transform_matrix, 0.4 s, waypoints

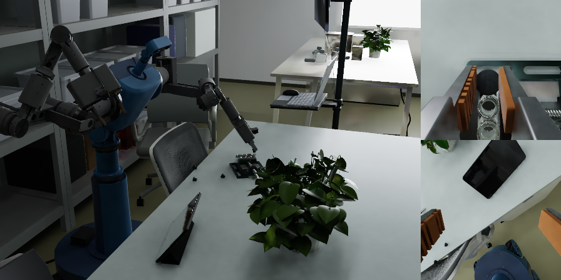R 237 -487 381, 57 -1 -82, -51 -79 -34, 68. L 527 147 87, 45 27 -85, 51 -86 0, 16. Camera 988 -1676 805, -32 88 -34, 94 34 0
right matrix: 0.643 -0.515 0.567 0.237 -0.619 -0.785 -0.011 -0.487 0.451 -0.344 -0.824 0.381; gripper: 0.068
left matrix: 0.731 0.510 0.453 0.527 0.432 -0.860 0.271 0.147 0.528 -0.003 -0.849 0.087; gripper: 0.016

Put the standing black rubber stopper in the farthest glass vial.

left matrix: 0.731 0.510 0.453 0.527 0.432 -0.860 0.271 0.148 0.528 -0.002 -0.849 0.083; gripper: 0.013
